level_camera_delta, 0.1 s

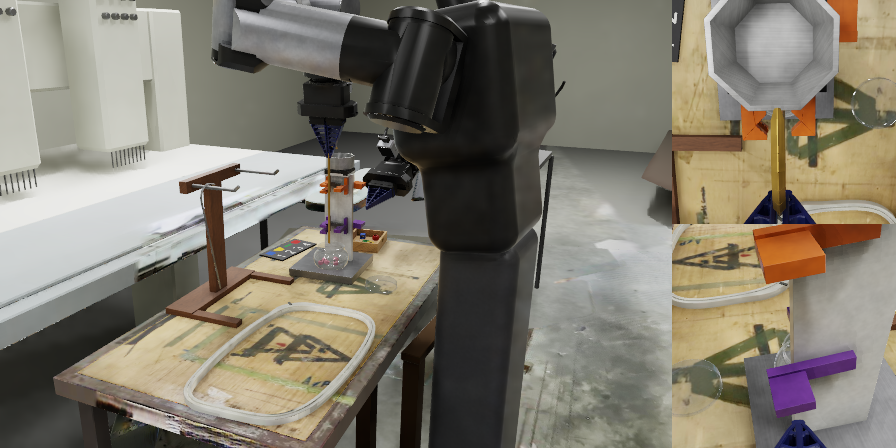R 76 367 1312, -50 31 -81, -85 -1 53, 0. L -13 225 1202, 6 98 16, 94 0 -35, 5. Camera 497, 0 30 95, 100 0 0

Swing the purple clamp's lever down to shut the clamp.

R500500500 L501500504499499500495
